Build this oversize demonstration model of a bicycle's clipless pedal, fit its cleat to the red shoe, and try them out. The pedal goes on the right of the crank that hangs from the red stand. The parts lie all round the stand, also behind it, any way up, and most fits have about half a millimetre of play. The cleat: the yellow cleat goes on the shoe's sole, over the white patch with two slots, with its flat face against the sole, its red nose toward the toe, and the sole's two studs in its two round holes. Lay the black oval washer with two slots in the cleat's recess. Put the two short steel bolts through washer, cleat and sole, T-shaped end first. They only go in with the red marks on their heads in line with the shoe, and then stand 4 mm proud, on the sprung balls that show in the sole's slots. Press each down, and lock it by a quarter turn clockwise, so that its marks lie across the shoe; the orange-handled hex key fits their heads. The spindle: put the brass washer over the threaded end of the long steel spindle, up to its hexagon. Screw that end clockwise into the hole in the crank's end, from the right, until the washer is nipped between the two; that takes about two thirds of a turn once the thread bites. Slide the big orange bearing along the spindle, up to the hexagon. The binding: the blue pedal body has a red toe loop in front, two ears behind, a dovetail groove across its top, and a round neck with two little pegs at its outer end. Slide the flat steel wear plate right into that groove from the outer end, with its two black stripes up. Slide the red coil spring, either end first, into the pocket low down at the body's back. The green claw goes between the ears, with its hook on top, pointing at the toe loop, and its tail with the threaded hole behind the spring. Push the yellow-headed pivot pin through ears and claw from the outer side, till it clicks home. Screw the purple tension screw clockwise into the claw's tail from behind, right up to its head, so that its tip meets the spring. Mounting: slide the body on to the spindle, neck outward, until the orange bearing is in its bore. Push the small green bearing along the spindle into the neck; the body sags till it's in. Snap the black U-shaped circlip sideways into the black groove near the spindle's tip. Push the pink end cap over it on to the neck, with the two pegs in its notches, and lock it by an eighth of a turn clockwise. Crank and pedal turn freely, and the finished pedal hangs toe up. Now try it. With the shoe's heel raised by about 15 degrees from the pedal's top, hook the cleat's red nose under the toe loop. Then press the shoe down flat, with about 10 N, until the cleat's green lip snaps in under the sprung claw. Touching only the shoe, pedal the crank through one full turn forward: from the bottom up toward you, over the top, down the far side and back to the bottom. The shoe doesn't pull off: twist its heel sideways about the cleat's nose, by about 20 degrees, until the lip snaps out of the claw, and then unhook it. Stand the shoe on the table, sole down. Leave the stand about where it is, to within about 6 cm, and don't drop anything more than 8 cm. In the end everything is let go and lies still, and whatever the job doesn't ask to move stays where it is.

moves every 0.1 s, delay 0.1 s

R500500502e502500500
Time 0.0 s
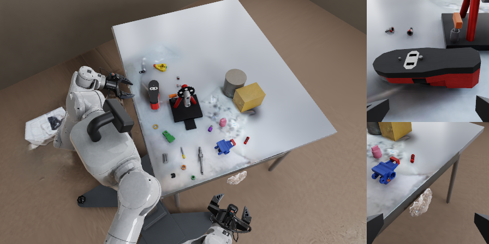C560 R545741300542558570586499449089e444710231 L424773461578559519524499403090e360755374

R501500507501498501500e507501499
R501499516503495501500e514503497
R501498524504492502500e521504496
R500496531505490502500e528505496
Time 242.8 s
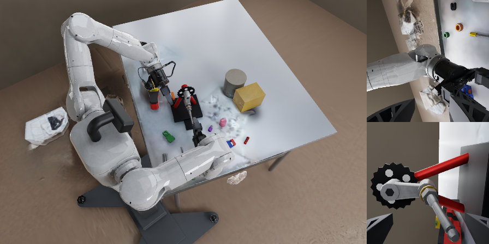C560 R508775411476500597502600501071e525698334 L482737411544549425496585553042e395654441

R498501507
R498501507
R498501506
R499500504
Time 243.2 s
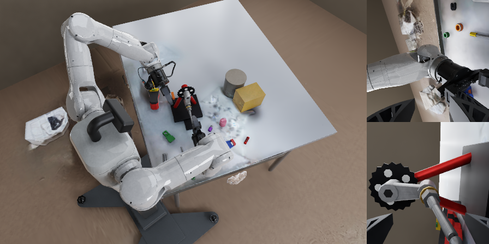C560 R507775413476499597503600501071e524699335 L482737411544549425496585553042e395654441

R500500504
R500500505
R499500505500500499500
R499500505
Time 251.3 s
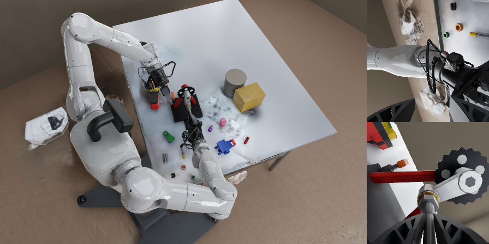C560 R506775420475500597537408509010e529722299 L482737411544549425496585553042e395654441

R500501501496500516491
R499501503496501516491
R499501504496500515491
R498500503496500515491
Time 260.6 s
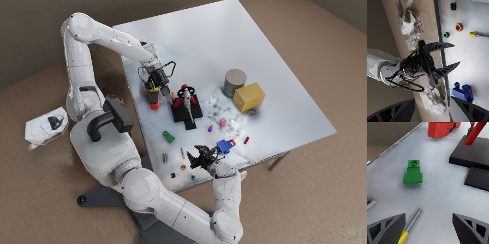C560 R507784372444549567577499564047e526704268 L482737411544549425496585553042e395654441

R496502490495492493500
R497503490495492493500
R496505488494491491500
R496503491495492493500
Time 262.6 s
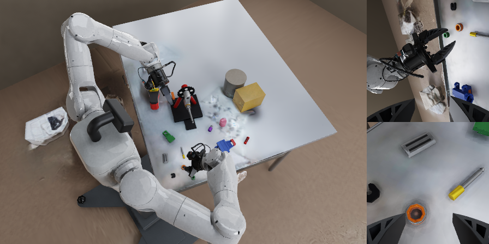C560 R502791357450582527545498589047e528697271 L482737411544549425496585553042e395654441

R499501497498497497500
R499501498499497498500
R499501497499498498500
hold
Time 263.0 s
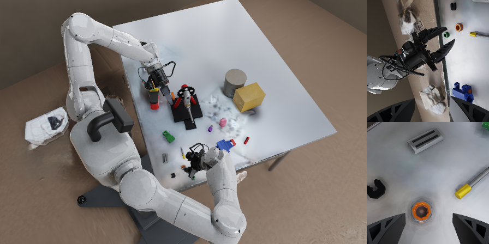C560 R501791356451584524542499591047e528697272 L482737411544549425496585553042e395654441

R499500499499498499500
R499501498498497498500
R499501497498497497500
R499501497499498498500
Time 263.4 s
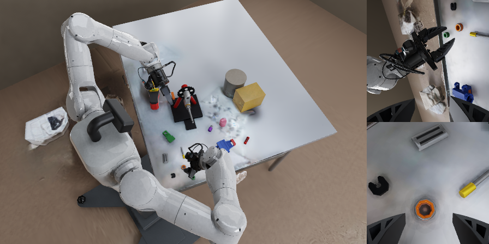C560 R501792355453586521540500592047e528697273 L482737411544549425496585553042e395654441

hold
hold
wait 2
R498503501
R496506502
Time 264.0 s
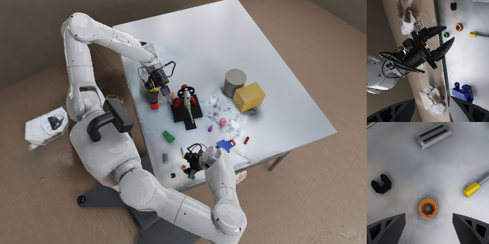C560 R501792354454586520539500592047e529697273 L482737411544549425496585553042e395654441

R496506501
R497506501
R497506501
R497507501
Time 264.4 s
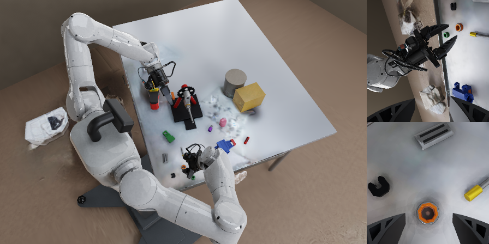C560 R500794355454586520538500592047e529697275 L482737411544549425496585553042e395654441

R497507501
R497506501500499499500
R497505501
R497505501
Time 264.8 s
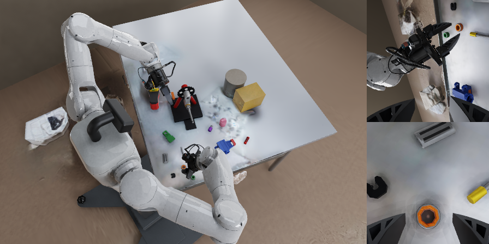C560 R499796355454587519538499593047e529698276 L482737411544549425496585553042e395654441

R498504500
R498503501
R499503501
R499504501
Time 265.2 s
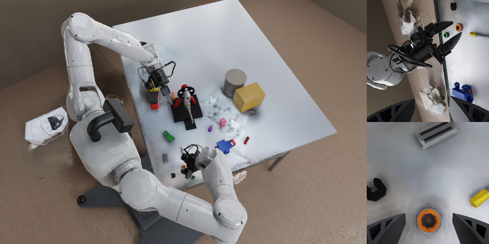C560 R498797355454587519537499593047e530698277 L482737411544549425496585553042e395654441

R499504501
R498504501
R498504501
R499504500
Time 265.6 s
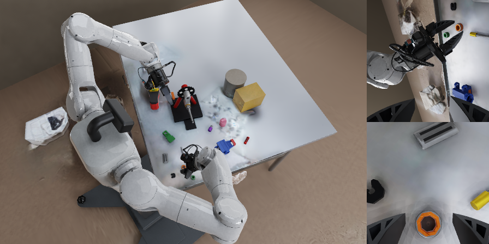C560 R497799356454587519537499593047e530699278 L482737411544549425496585553042e395654441

R499504500
R499504501
R499504501
R499504501
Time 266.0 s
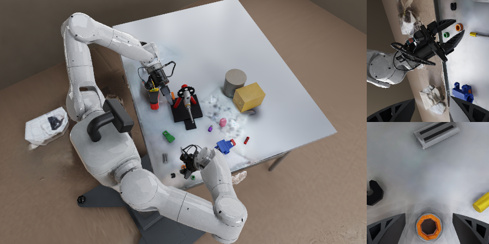C560 R496800356454587519537499593047e530699278 L482737411544549425496585553042e395654441

R499503500
R499502500
hold
R500501500500500500460
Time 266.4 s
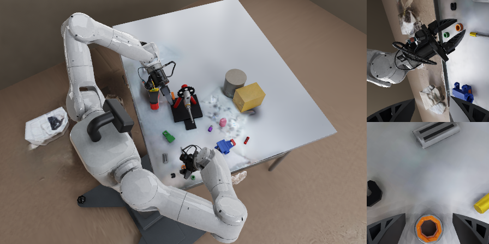C560 R496800356454587519538499593047e530700279 L482737411544549425496585553042e395654441

R500501500500500500460
R500501500500500500467
R500501500500500500475
R500501500500500500475
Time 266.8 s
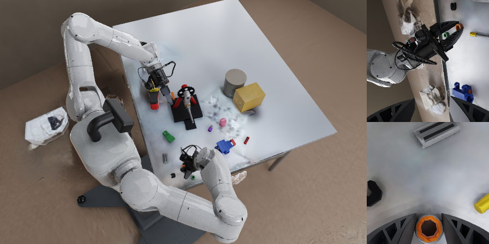C560 R496800356454587519537499593026e530700279 L482737411544549425496585553042e395654441

R500501500500500500475
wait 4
R500496501
R500492501
R503483510503502502490
R506476518507504503490
R507481518507503502490
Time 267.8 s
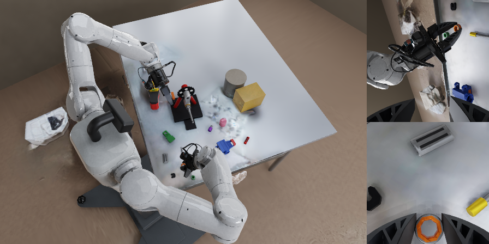C560 R496796358453585522539498592026e530699278 L482737411544549425496585553042e395654441

R506489515506503501490
R505492514505503501490
R505492513505503502490
R505492513506502502490
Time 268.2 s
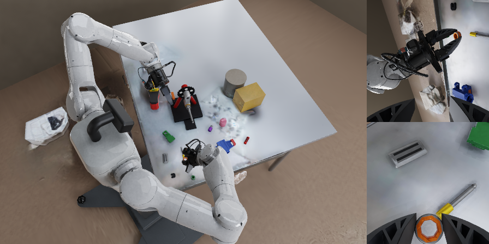C560 R498792364452582531542491590026e530698276 L482737411544549425496585553042e395654441

R505493513505503501490
R504494511504503501490
R504494511504502501490
R504493513505502502490
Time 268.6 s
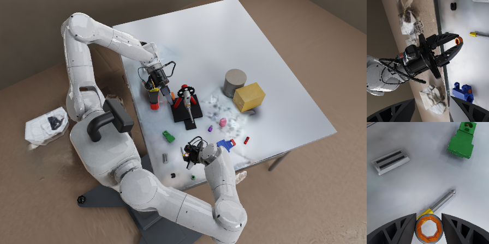C560 R500789369452580537545487588026e530698276 L482737411544549425496585553042e395654441

R505493514505503502490
R505493514505503502490
R504492514506502502490
R504493513505502501490
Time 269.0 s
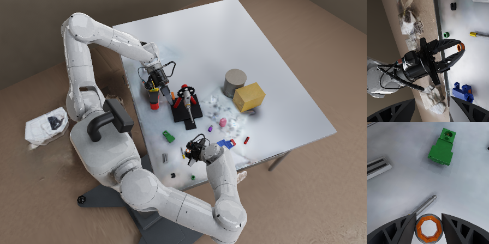C560 R502786374451575545549481585026e530699276 L482737411544549425496585553042e395654441

R504494512505502501490
R504493513505502502490
R504493513505503502490
R504492514505503502490
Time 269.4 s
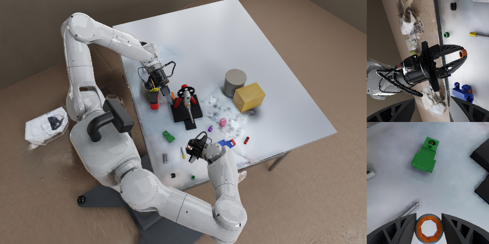C560 R503784379451571551552476582026e530700277 L482737411544549425496585553042e395654441

R504492513505502502490
R505493514505502501490
R504493514505502502490
R503493513505502502490
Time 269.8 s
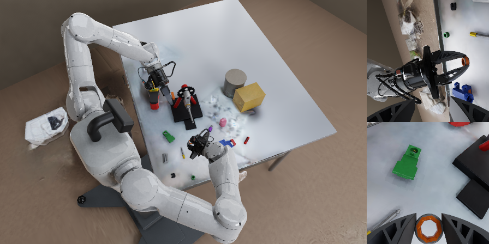C560 R505781385451566558555472579026e530701278 L482737411544549425496585553042e395654441

R504493513505503501490
R504492513505503502490
R504492513505502502490
R505493514506502502490
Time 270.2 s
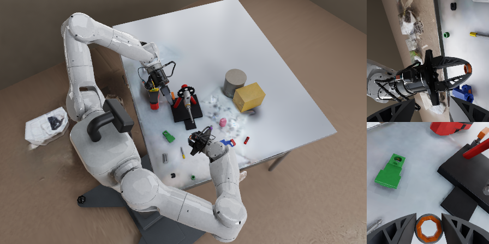C560 R507778390452561564558468575026e530701279 L482737411544549425496585553042e395654441

R504493514505502502490
R504494512504502501490
R503493511505502501490
R502495508504502501490
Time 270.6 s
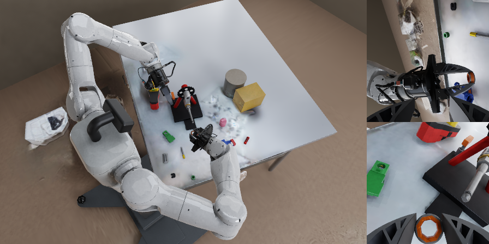C560 R508776395453555569561464571026e531702281 L482737411544549425496585553042e395654441

R503496508503501500490
R503495508504500499490e502497505
R503495508505500499490
R502496507504500499490
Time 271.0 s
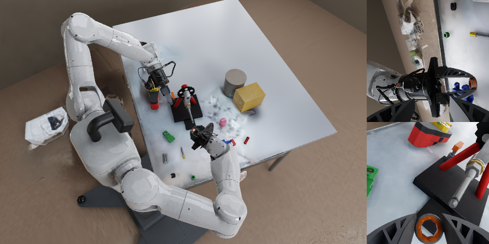C560 R509774398454551572562460568026e531703282 L482737411544549425496585553042e395654441

R502496506503500499490
R501496506503499499490
R502496506503500499490
R502497505503500499490
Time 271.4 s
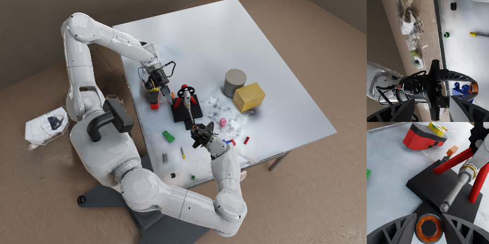C560 R510773400454549574561456566026e531703283 L482737411544549425496585553042e395654441

R501497504
R501497504502500500490
R501497504503500500490
R502498504
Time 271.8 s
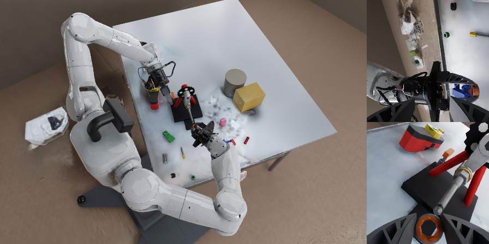C560 R510772402455547576560454565026e531703283 L482737411544549425496585553042e395654441

R502498504502500499490
R501497504
R500498503
R501497503504498495490
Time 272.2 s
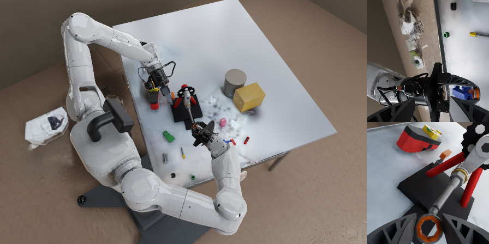C560 R511772403455546577560452564026e532703284 L482737411544549425496585553042e395654441

R501497503507495491490
R500497503508494490490
R501498503508495490490
R501498503507494490490
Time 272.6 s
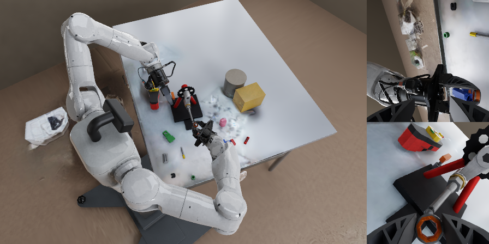C560 R511771404456544578548439562026e532704284 L482737411544549425496585553042e395654441

R500498503507494490490
R501497503515488477490
R500498501521480464490
R499499500522478462490
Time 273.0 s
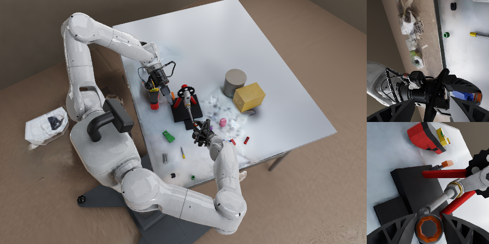C560 R512771405456543579516418555026e532704284 L482737411544549425496585553042e395654441

R500498500522479462490
R501499500522479461490
R500498500523479461490
R500499500522480464490e502492505
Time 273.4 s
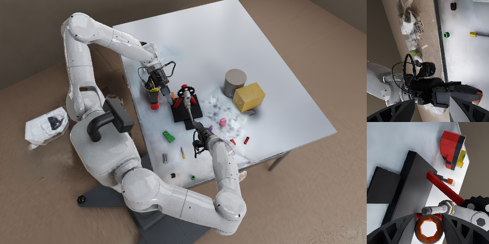C560 R511771405455543578451415519026e531705284 L482737411544549425496585553042e395654441

R500500499520481465490e503490507
R500500500514486473490
R500499500509490483490
R500499500504495492490
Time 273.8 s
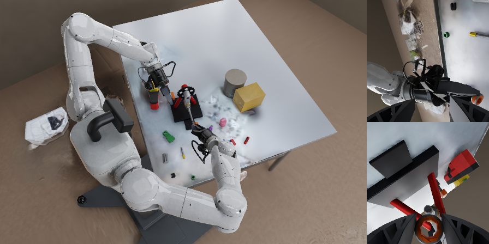C560 R511771404455543579418445484026e532703286 L482737411544549425496585553042e395654441

R501499501
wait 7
R500500501
R499502501
R499503500
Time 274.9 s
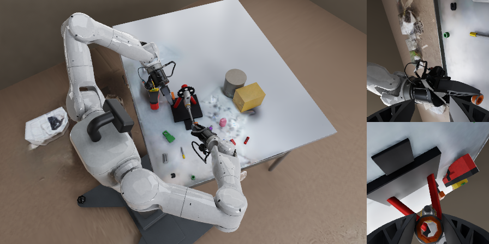C560 R511771405455543578416449480026e532702286 L482737411544549425496585553042e395654441

R499504500
R499505500
R499504500
R499504499
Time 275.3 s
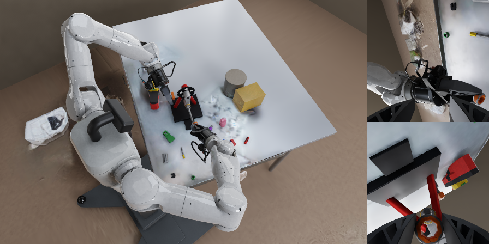C560 R511772405455543579416449480026e532703287 L482737411544549425496585553042e395654441

R499504499501500500490
R498505499
R498505499
R498504500
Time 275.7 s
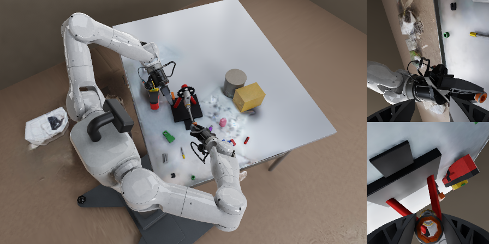C560 R510773405455542579416449480026e532703287 L482737411544549425496585553042e395654441

R499504500
R500504500
R500505500
R499505499
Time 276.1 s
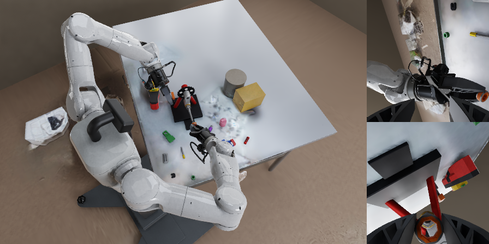C560 R509773406455542579416449480026e532704288 L482737411544549425496585553042e395654441

R498505499500499500490
R498505500
R499504500
R500502500
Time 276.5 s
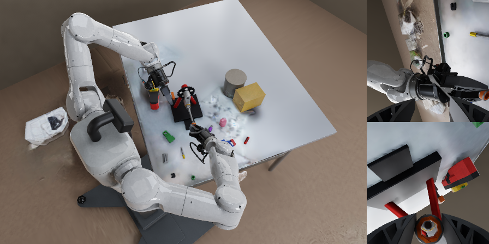C560 R509775406455542579417449479026e532704288 L482737411544549425496585553042e395654441

R500502501
R499502502
R499501502
R500500503
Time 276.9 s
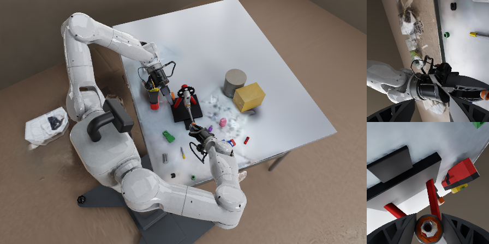C560 R508775406454542579417449479026e532705289 L482737411544549425496585553042e395654441

R500501503
R500501503
R500501502
R500501502
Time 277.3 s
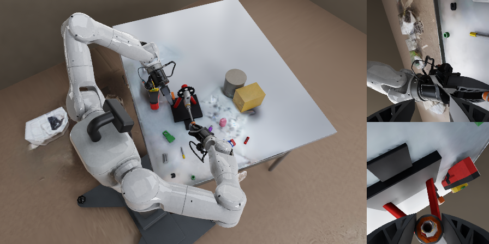C560 R508775408454542579417449478026e532705290 L482737411544549425496585553042e395654441

R500501503
R500501503
R500501503
R500502503
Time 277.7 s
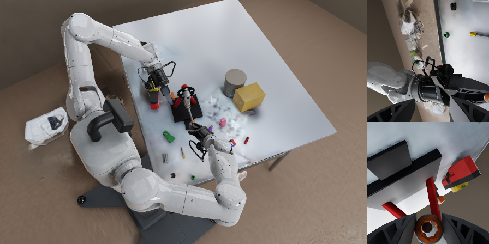C560 R508775409454542579417449478026e533705291 L482737411544549425496585553042e395654441

R500502503
R500501503
R500501503
R500501502
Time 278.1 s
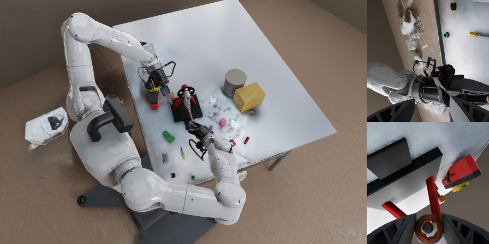C560 R508775410454542579417449478026e533705292 L482737411544549425496585553042e395654441

R500502501
R500502502
R500501503
R499501503
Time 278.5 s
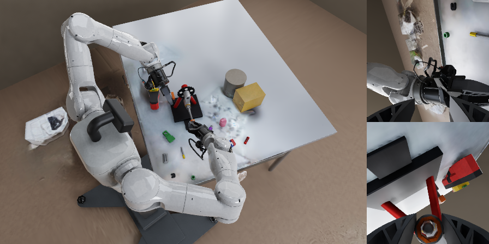C560 R507775411454542579417449478026e533705293 L482737411544549425496585553042e395654441

R499501503
R500501502
R500501502
R500502502
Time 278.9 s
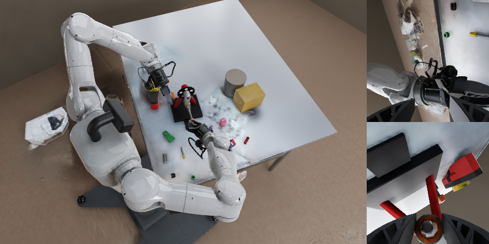C560 R507775412454542579416449478026e533705294 L482737411544549425496585553042e395654441

R500502503
R500501503
R500501503
R500501502
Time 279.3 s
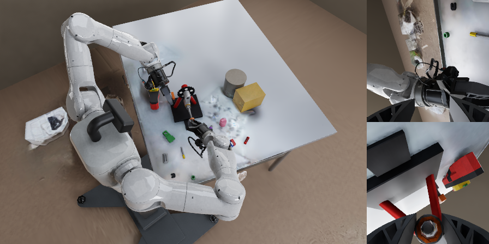C560 R507775414454542579417449478026e533706295 L482737411544549425496585553042e395654441

R500502502
R500502503
R500501503
R499501503
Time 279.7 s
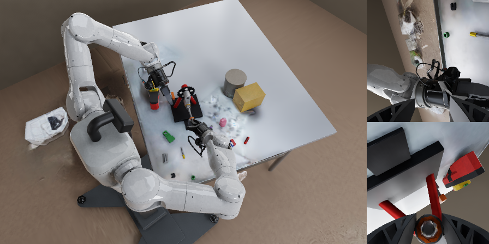C560 R506775415454542579417449478026e533706296 L482737411544549425496585553042e395654441

R499501503
R500501502
R500501502
R500502502
